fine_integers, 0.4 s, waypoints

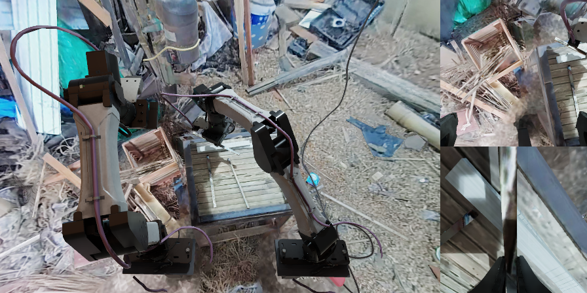R 373 61 60, -3 -1 -100, 88 -48 -2, 7. L 279 271 315, 46 -1 -89, -1 -100 0, 90. Camera -152 38 869, 53 1 -85, 1 -100 -1
37253,6144,6015,-26918,-15967,460,748,27901,27055,31530,30477,-110,7458,8960

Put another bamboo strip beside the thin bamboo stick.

26854,9815,7393,-30307,-7742,50,0,27899,27050,31534,30473,-108,7460,8960
